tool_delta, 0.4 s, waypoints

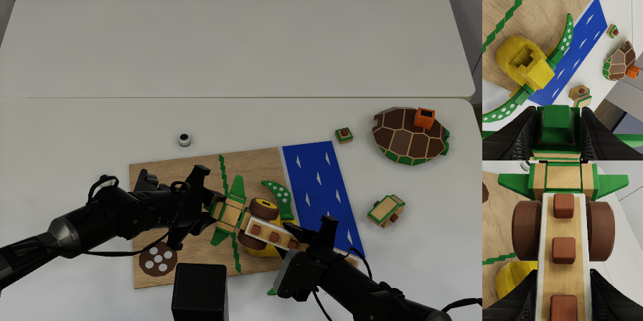R 76 881 464, -55 39 74, 34 -70 63, 31. L -46 872 520, 58 68 45, 35 -70 62, 30. Camera 1082, 0 82 58, 100 0 0

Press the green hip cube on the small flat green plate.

R512502503500503498469 L485496505503498500470
